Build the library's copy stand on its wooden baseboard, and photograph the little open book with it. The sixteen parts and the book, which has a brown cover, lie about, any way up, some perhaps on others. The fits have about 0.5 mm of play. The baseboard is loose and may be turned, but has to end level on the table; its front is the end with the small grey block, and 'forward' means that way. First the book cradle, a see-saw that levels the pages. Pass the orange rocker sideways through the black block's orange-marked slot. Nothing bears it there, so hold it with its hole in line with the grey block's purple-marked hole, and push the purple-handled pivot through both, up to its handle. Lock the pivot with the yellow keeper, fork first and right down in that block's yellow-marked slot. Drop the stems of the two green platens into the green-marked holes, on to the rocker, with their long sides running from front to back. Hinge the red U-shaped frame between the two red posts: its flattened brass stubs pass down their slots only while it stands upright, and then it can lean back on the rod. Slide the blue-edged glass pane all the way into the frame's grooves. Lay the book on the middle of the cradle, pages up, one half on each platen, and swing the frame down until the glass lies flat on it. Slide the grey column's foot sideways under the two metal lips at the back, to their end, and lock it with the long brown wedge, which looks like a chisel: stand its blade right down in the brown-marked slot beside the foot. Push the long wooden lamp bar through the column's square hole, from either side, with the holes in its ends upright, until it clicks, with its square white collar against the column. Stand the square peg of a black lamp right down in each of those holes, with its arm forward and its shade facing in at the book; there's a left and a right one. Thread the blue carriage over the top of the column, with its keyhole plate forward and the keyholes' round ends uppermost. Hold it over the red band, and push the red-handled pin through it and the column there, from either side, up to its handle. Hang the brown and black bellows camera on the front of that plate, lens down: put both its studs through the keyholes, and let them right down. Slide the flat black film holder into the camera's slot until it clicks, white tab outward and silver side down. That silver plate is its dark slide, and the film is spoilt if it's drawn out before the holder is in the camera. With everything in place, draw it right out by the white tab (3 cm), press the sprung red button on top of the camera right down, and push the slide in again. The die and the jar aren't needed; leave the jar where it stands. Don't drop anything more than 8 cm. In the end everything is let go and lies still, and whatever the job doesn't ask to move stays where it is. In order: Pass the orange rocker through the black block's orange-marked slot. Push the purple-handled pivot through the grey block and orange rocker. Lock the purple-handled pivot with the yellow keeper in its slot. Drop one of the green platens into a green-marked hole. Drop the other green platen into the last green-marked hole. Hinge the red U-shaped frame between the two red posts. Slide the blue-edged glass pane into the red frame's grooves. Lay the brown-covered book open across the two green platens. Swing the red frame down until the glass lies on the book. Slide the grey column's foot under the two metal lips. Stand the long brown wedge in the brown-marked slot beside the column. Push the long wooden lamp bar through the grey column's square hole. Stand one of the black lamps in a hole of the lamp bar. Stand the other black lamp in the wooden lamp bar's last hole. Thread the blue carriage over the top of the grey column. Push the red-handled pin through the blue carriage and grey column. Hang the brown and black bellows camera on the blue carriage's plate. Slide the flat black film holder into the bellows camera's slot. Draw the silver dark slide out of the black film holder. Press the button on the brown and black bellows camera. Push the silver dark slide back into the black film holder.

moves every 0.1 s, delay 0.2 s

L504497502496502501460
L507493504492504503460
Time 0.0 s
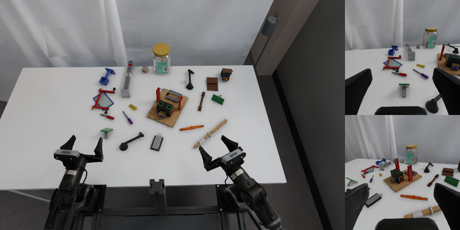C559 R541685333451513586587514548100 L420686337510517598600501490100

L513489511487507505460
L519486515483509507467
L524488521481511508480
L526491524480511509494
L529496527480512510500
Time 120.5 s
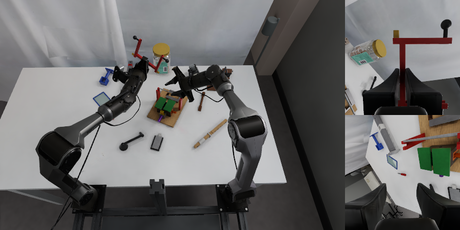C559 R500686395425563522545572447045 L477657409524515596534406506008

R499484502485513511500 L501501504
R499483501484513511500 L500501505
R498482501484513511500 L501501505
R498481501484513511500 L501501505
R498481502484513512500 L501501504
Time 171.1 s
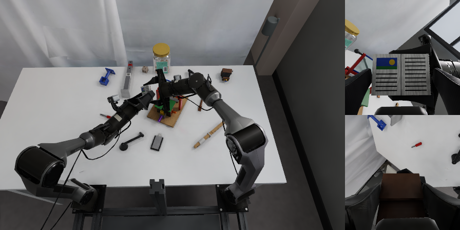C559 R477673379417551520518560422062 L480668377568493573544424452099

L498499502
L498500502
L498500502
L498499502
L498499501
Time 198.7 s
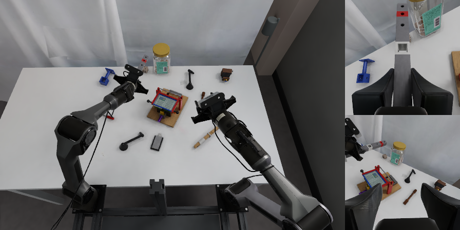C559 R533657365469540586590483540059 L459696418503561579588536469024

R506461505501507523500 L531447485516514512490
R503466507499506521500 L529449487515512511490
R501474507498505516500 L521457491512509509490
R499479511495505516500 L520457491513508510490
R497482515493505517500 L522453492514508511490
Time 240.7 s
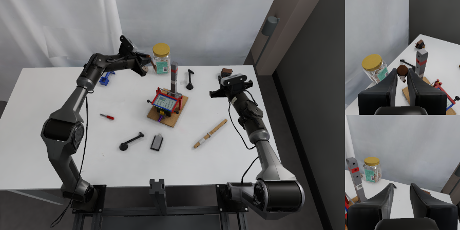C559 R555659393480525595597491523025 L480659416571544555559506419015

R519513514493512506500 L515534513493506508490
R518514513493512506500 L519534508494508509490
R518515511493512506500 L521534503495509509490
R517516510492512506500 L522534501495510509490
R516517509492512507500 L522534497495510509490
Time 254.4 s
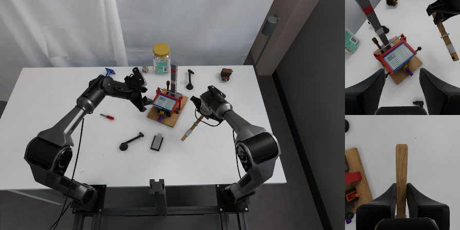C559 R542707376506595531576515436014 L480676378557575534544507411056

R467459502517495504490 L490488470503492502500
R468459501517495504490 L490488470503492502500
R468458499517495505490 L491491471503492503500
R468457497517494506490 L492495472502492503500
R468457496516494507490 L493498473501493503500
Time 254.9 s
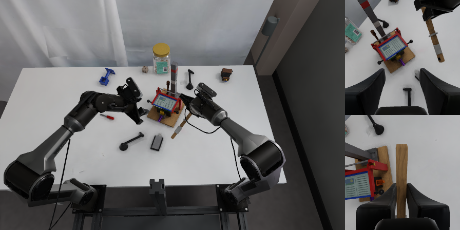C559 R528695375501588548579528446014 L476671363551576541551511415056

R469457493516494508490 L494499476501493503500
R469456491515494509490 L494501478501493504500
R470456490515494509490 L494501479501493504500
R471457488514494510490 L495501482502493504500
R472455487514494511490 L496500484502493503500
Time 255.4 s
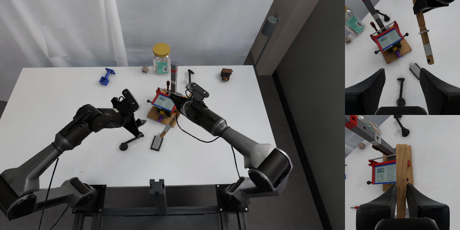C559 R516682372489578562580544459014 L473669351544577546558514420056

R472455486513494511490 L496500486502493503500
R481465491510496508490 L497498488504491503500
R490476497507498505490 L498497488505490503500
R496484500505499503490 L501496492507488501500
R498485501504499503490 L504495495509488500500
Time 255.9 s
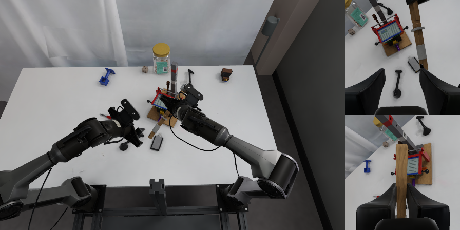C559 R505671366477568570578556471014 L472669343536578551564519426056

R498486501504499503490 L512497500510487498500
R498486501504499502490 L519500503510488497500
R499489501503500502490 L529511507508489498500
R499492501 L532519507507492500500
R499496500 L531521507505494501500
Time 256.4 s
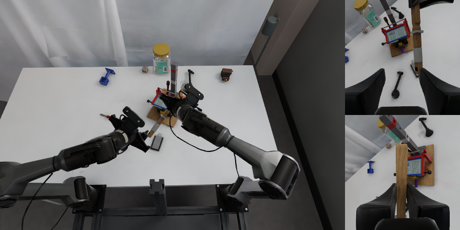C559 R505668367476566571577558472014 L475668340529571564575524439056

L523514505504497501500
L518512508503499500500
L516511511503500499500
L514509511
L511509511
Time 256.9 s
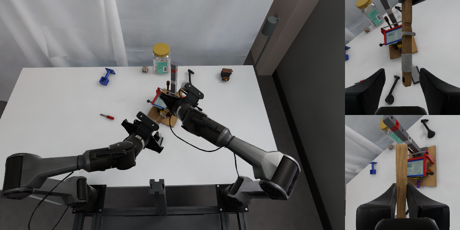C559 R505667367475565572576559473014 L483675342523569569579528446056

L509509511
L509509510
L508506508
L508506507
L508507508
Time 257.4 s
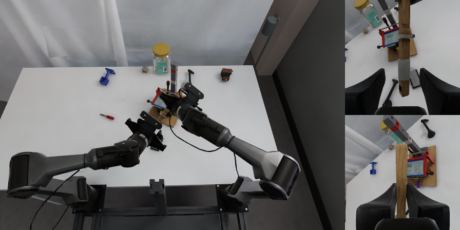C559 R505667367475565572576559473014 L485678345523569569580528446056

L508508509
L508508509
L507506507
L507504505
L506503503
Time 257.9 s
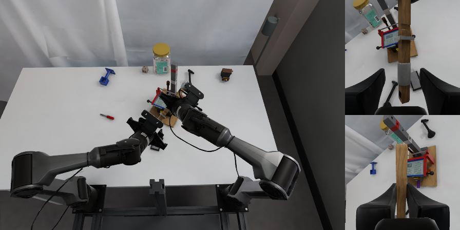C559 R505667367475565572576559473014 L486680347523569569580528446056

L506502503
L506502503
L506502503
L505501502
L503501501
hold
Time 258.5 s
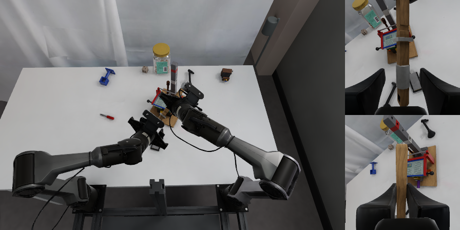C559 R505667367475565572576559473014 L487680348523568570579528446056

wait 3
L500498499
L500496498501500501500
L500496499
L499496499
L500496499
L500497499
L500496499
L500496500
L499497500
L499498500
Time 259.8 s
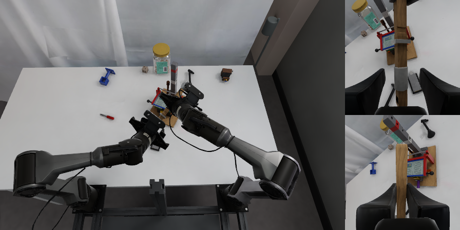C559 R505667367475565572576559473014 L488680348524567570579529446056

hold
hold
L500499500500500500460
L500499500500500500460
L500500500500500500460
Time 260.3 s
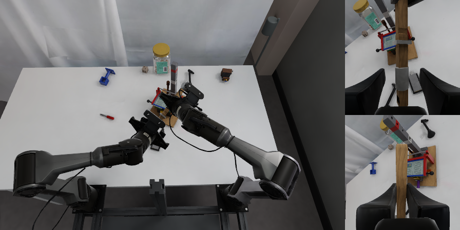C559 R505667367475565572576559473014 L487680348523567570579529446048

L500500500500500500479
L500500500500500499481
L500500500500500499481
L500500500500500500481
L500500500
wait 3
R500500500500499500516
R500500500500499500516
R500500500500499500512
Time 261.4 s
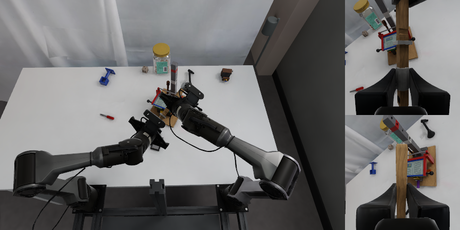C559 R505667367475565572576559473015 L487679348523567571579529446020

hold
hold
hold
hold
hold
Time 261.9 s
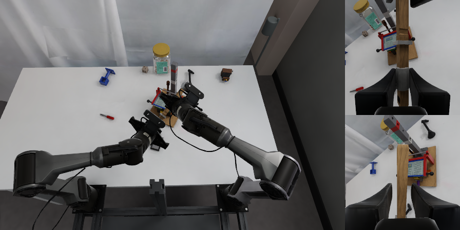C559 R505666367475564572576559474029 L487679348523567570579529446020

hold
R502496495
R503491489
R508486482
R513482477500499498500
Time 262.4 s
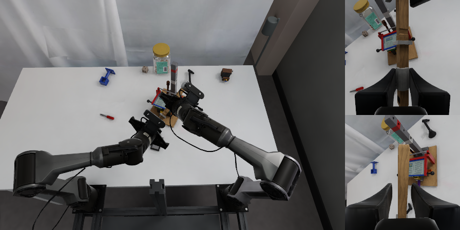C559 R505666366474564572576560474029 L487679348523567570579529446020

R525491488505495496500 L492498494
R534501501509490494500 L484495488500501501490
R529508506508490494500 L483496488
R524512506510489494500 L473495488502502502490
R523512505512489494500 L464497487503503503490
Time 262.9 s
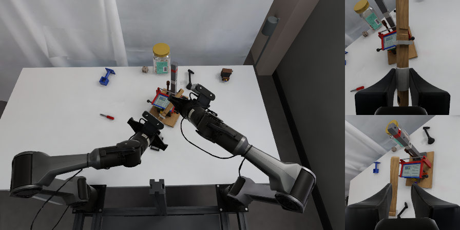C559 R513661362471560575579559483029 L486678346524567571579529446020

R520511504511490495500 L464497489503503503490
R513514501512489494500 L470500508506507505490
R508518499514487493500 L476503525510511507490
R504515498511490494500 L484503524508510506490
R502518498511489494500 L490504527509513507490
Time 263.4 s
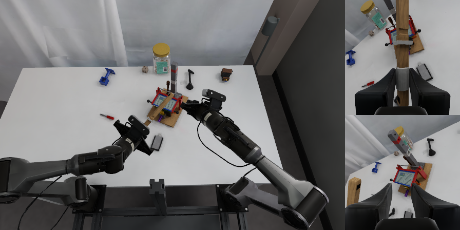C559 R522665364464550579584554504029 L474677344525564573574536443020

R501520497513488494500 L490505532511514508490
R500517497510490495500 L492504525509512506490
R499519496512490494500 L493504526509513507490
R499522496515489493500 L492504529510514508490
R502528494518490491500 L491505536512516510490
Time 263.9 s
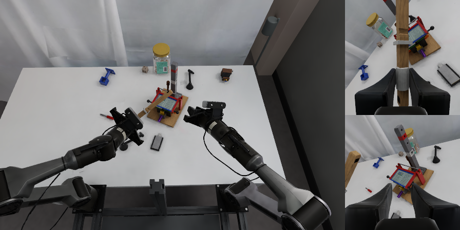C559 R523672363456541580586544525029 L468679357529558576559552438020

R504529492520491489500 L493506537512517512490
R512524493521496488500 L496506539511518512490
R518521495520499488500 L498505540511518512490
R514515497513500491500 L500501528508513507490
R516512496512502491500 L501497529508512505490
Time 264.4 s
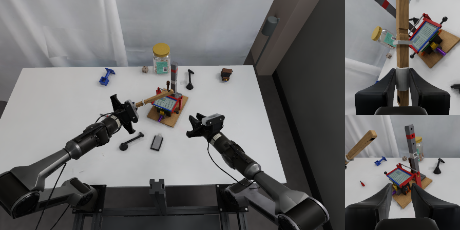C559 R525681359450525583586523545029 L465681372536551578536569437020

R518513494512504490500 L501497534509512506490
R518514495510504490500 L501498533508511505490
R512510497505503494500 L500500534508511505490
R505507499 L499501537508511505490
R501506500 L499501537508511505490
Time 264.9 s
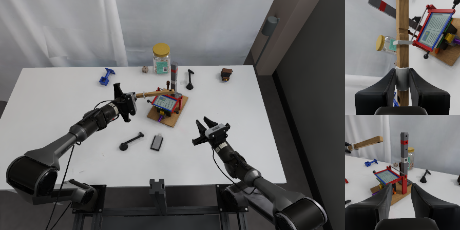C559 R532684357456515588589502545029 L464682386543548577517579441020

R500507500 L498502538509511504490
R500507499 L497504539509511504490
R500507499 L496504536508510503490
R500506499 L494506536508509503490
R500504500 L492507537508509503490
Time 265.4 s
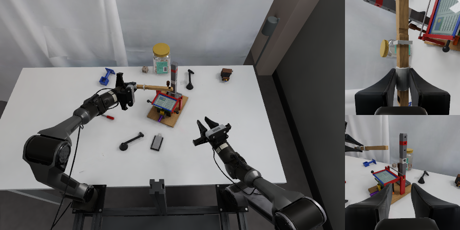C559 R533685357456514589590500544029 L463685402550544574500586449020

R500502500 L492507535507508502490
L492508535507508502490
L492509536507508502490
L492508534506507501490
L495508535504505500490
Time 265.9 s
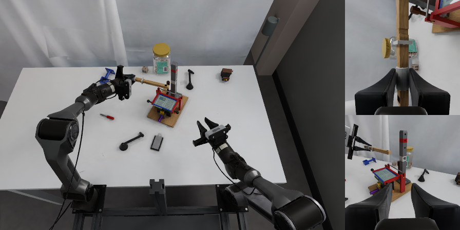C559 R533686357456516589590500544029 L460690417556541572489590458020

L499506536503504499490
L501505535502503499490
L504504530501502498490
L506503523
L507501518500501497490
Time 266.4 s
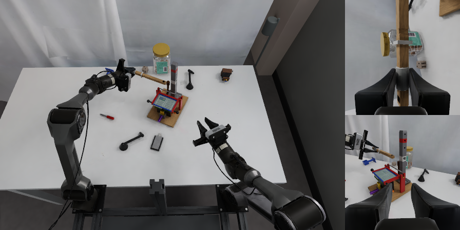C559 R533686357456516589590501544029 L459696433559539570482592464020

L507500515500500497490
L507499512
L506498510
L504498506
L504496502
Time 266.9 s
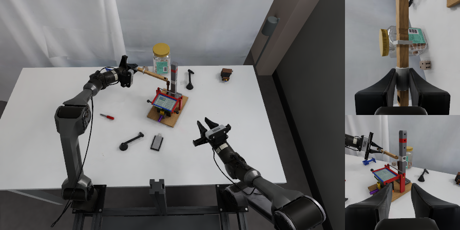C559 R533686357457516589590501544029 L461698440560539570481592466020

L506496499
L507495498
L507495498500499497490
L504495498500499497490
L501495499500498497490
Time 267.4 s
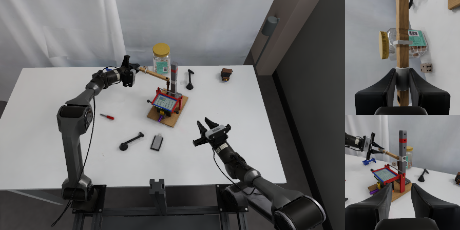C559 R533686357457516589590501544029 L463698440561539569481592466020

L500495499500498497490
L499494499500498497490
L499494500499498498490
L499494500499498498490
L499494500
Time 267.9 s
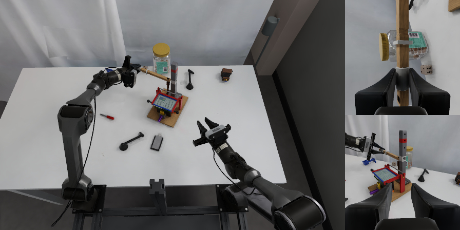C559 R533686357457516589590501544029 L464699440561538569481592466020

L500495499
L500497499
hold
hold
hold
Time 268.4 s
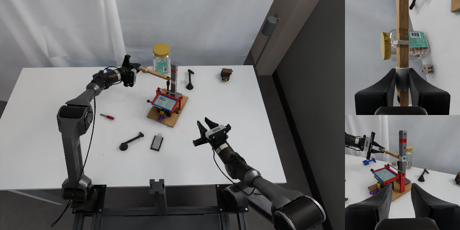C559 R533686357457516589590501544029 L464697440561538570482592465020

L502500498499501499490
L505499496
L505499496
L506499497
L505499498
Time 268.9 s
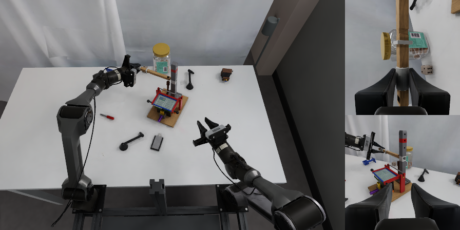C559 R533686357457516589590501544029 L465697439561538570483592464020

L504500498
L504500498
L503500499
hold
hold
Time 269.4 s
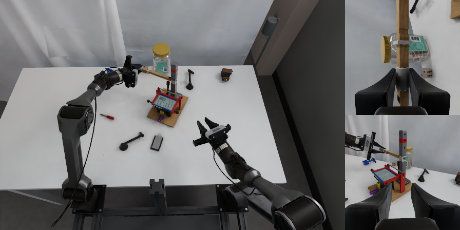C559 R533686357457516589590501544029 L466697438561538569484592464020

hold
L502500499
L503500498
L506500497
L507500497
L507500497
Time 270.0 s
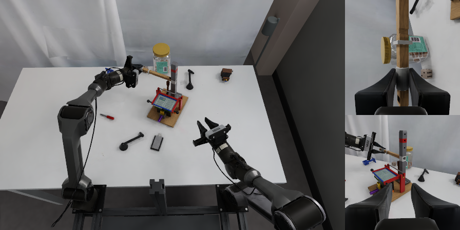C559 R533686357457516589590501544029 L467697438561538569484592464020

L506500497
L506500497
L506500498
L509500497
L511500495
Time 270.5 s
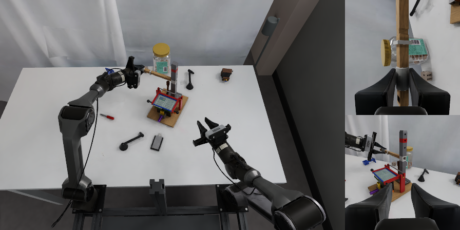C559 R533686357457516589590501544029 L469697437561538570484592464020

L511500495
L512500495
L512500495
L510500496
L510500496
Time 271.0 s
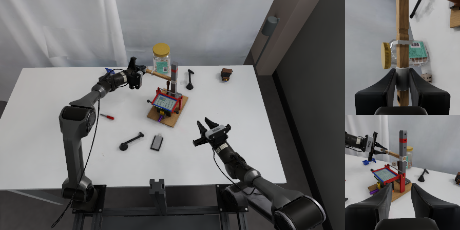C559 R533686357457516589590501544029 L472697436561538570483592464020

L511500496
L510500496
L510500495
L511500495
L510500496
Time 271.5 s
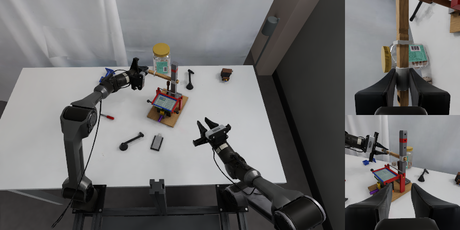C559 R533686357457516589590501544029 L475697435561538570483592464020

L510500496
L511500495
L510500495
L511500495
L511500495
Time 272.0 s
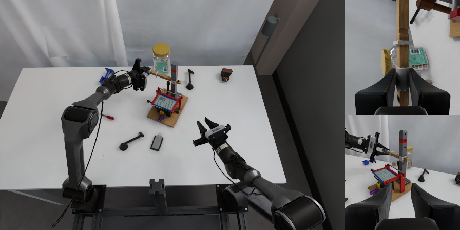C559 R533686357457516589590501544029 L477697433560538570483592464020

L510500496
L510500495
L511500495
L510500495
L510500495
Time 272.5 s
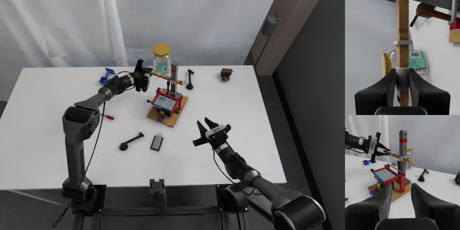C559 R533686357457516589590501544029 L480697432560538570483592464020

L511500495
L510500496
L510500495
L511500495
L510500495
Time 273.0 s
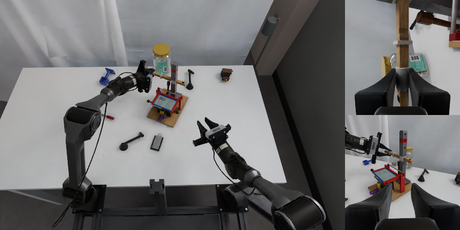C559 R533686357457516589590501544029 L483697431560538570483592464020

L511500495
L511500495
L510500495
L511500495
L511500495
